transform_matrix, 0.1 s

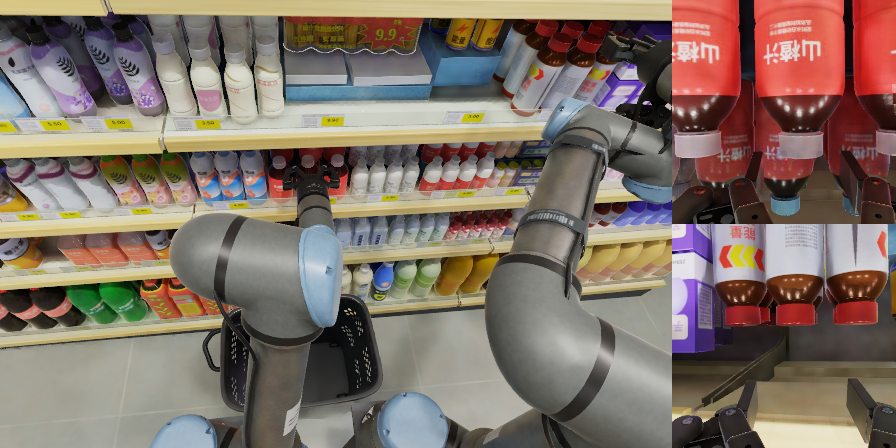R 547 -634 244, 96 -17 -25, 17 99 0, 63. L 626 -58 -147, 97 0 -23, 0 100 0, 55. Camera -80 5 619, 55 -12 -82, -11 -99 7
right matrix: -0.242 0.170 0.955 0.547 0.041 0.985 -0.165 -0.634 -0.969 -0.001 -0.245 0.244; gripper: 0.063
left matrix: -0.229 0.004 0.973 0.626 0.002 1.000 -0.003 -0.058 -0.973 0.001 -0.229 -0.147; gripper: 0.055

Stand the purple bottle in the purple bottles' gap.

right matrix: -0.241 0.171 0.956 0.547 0.042 0.985 -0.165 -0.634 -0.970 0.001 -0.244 0.244
left matrix: -0.230 0.004 0.973 0.580 0.002 1.000 -0.003 -0.058 -0.973 0.001 -0.230 -0.118; gripper: 0.054
